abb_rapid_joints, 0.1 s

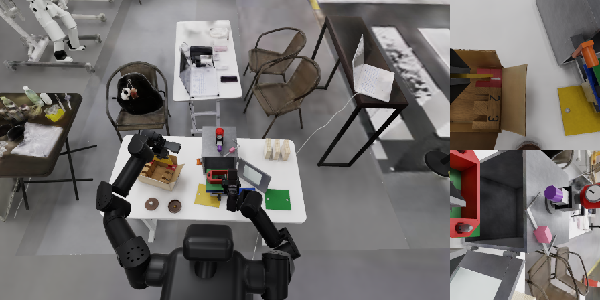R joints -23 -21 30 -123 -71 54 -68, 500 -64 212, 84 8 -54, 9 -100 -1, 47. L joints -71 43 -55 -72 -20 8 -92, 586 293 247, 13 -12 -98, -96 23 -15, 5. Camera -106 -48 1380, 56 2 -83, 6 -100 2
T_ROB_R: MoveAbsJ [-22.7,-20.6,30.5,-122.7,-70.5,53.6,-67.5], vmax, fine, tool0;
T_ROB_R: g_MoveTo 46.6;
T_ROB_L: MoveAbsJ [-70.9,42.6,-55.0,-71.6,-19.5,7.9,-92.2], vmax, fine, tool0;
T_ROB_L: g_MoveTo 5.1;

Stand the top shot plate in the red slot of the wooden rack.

T_ROB_R: MoveAbsJ [-22.6,-20.3,30.6,-122.6,-70.2,53.3,-67.9], vmax, fine, tool0;
T_ROB_R: g_MoveTo 48.2;
T_ROB_L: MoveAbsJ [-74.6,40.5,-58.8,-63.5,-17.5,3.3,-92.4], vmax, fine, tool0;
T_ROB_L: g_MoveTo 0.0;
